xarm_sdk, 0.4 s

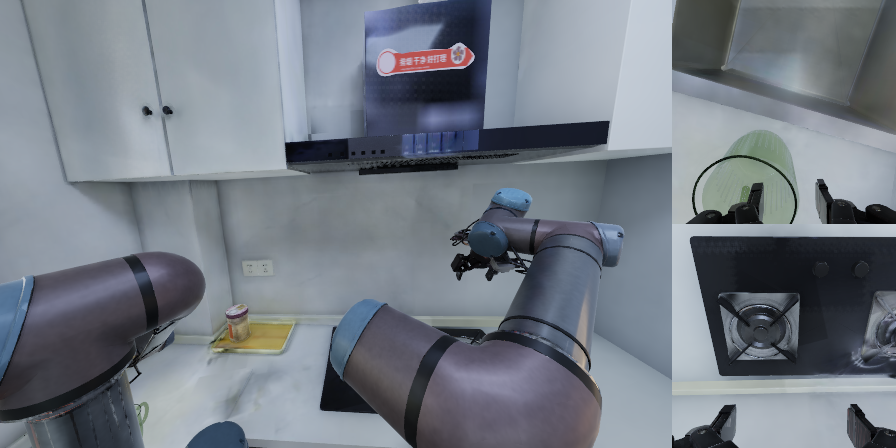R 377 -371 413, 49 1 -87, 2 100 2, 88. L 122 734 100, 20 5 -98, -29 96 -1, 45. Camera -336 6 731, 98 9 -17, 9 -100 -5
right.set_servo_cartesian([376.9, -370.5, 413.3, 178.7, 29.1, 178.1])
right.set_gripper_position(850)
left.set_servo_cartesian([122.3, 733.5, 100.1, -179.7, 12.0, -163.2])
left.set_gripper_position(433)

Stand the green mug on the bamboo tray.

left.set_servo_cartesian([127.2, 735.9, 83.3, -179.7, 12.0, -163.2])
left.set_gripper_position(42)
